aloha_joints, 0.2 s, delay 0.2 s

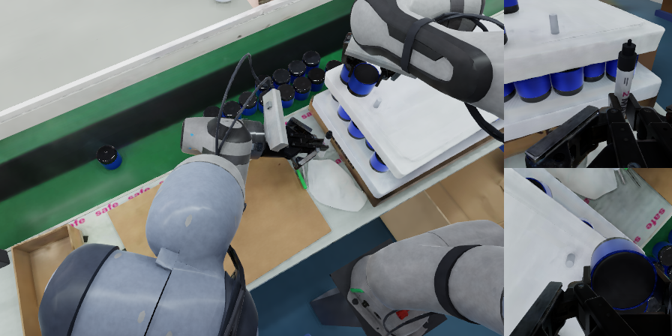R joints -12 -24 -7 -138 -2 115 34, 397 -446 309, 1 2 -100, 79 62 2, 60. L joints -64 32 21 -110 -101 113 -45, 342 -323 183, -36 -87 -34, -92 38 0, 13. Camera 74 23 970, 35 -19 -92, -48 -88 0
[-1.120, 0.559, 0.362, -1.912, -1.762, 1.965, -0.781, 0.15, -0.216, -0.412, -0.124, -2.410, -0.037, 2.014, 0.593, 0.68]

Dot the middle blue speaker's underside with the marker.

[-1.120, 0.565, 0.364, -1.913, -1.765, 1.973, -0.782, 0.00, -0.244, -0.260, -0.195, -2.243, -0.060, 1.995, 0.468, 0.22]
